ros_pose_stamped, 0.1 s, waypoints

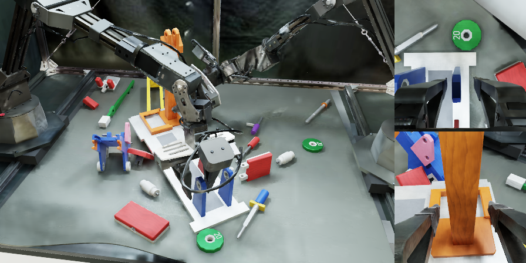R 94 89 97, -53 81 -26, 82 57 11, 45. L -197 -19 72, -18 -11 -98, -57 82 1, 34. Camera -745 -87 587, 82 11 -56, 13 -99 0
right_pose: {position: {x: 0.0941, y: 0.0891, z: 0.0971}, orientation: {x: -0.337, y: -0.719, z: -0.321, w: 0.516}}
right_gripper: {position: 0.0450}
left_pose: {position: {x: -0.1971, y: -0.0193, z: 0.0717}, orientation: {x: 0.299, y: -0.948, z: 0.028, w: 0.102}}
left_gripper: {position: 0.0341}

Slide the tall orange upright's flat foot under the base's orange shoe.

right_pose: {position: {x: 0.0943, y: 0.0897, z: 0.0977}, orientation: {x: -0.337, y: -0.718, z: -0.321, w: 0.518}}
right_gripper: {position: 0.0442}
left_pose: {position: {x: -0.1955, y: -0.0215, z: 0.0728}, orientation: {x: 0.297, y: -0.949, z: 0.030, w: 0.105}}
left_gripper: {position: 0.0000}
